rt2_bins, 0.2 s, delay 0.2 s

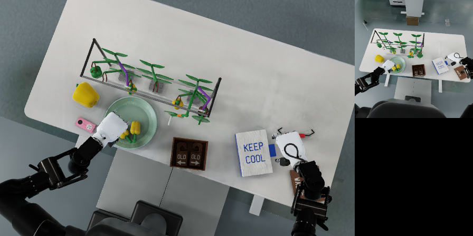R 481 -315 64, -18 36 -92, 89 46 1, 72, tips -27 103 191, -28 191 205, -38 125 157, -59 130 148, -79 136 140. L 342 234 62, -5 -17 -98, 97 -26 0, 49, tips 9 108 197, 10 189 202, 23 127 151, 45 133 146, 66 138 140. Camera 279 -9 1560, 12 5 -99, 35 -94 0

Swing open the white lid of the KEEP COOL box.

0 128 129 127 128 128 128 54 128 128 128 128 128 128 128 128 128 128 128 128 128 128 128 128 128 128 128 128 128 104 128 128 128 128 128 128 128 128 128 128 128 128 128 128 128
